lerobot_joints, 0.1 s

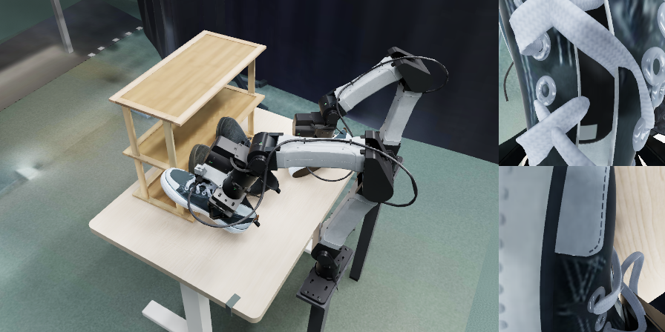R joints 35 82 44 -49 19 -26, 217 -146 54, 22 -24 -94, 83 -45 31, 66. L joints 21 71 65 -57 5 11, 282 320 198, 45 8 -89, 15 -99 -2, 60. Camera -190 950 1048, 38 -63 -67, -85 -52 0
{"right_j1.pos": 34.5, "right_j2.pos": 82.2, "right_j3.pos": 44.0, "right_j4.pos": -48.9, "right_j5.pos": 19.0, "right_j6.pos": -26.2, "right_grip.pos": 67, "left_j1.pos": 20.6, "left_j2.pos": 71.1, "left_j3.pos": 65.1, "left_j4.pos": -56.6, "left_j5.pos": 4.7, "left_j6.pos": 11.1, "left_grip.pos": 61}

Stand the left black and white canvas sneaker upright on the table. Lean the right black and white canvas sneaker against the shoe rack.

{"right_j1.pos": 34.9, "right_j2.pos": 80.6, "right_j3.pos": 42.0, "right_j4.pos": -45.3, "right_j5.pos": 31.4, "right_j6.pos": -21.5, "right_grip.pos": 27, "left_j1.pos": 20.3, "left_j2.pos": 68.9, "left_j3.pos": 65.6, "left_j4.pos": -56.0, "left_j5.pos": 6.1, "left_j6.pos": 10.5, "left_grip.pos": 19}
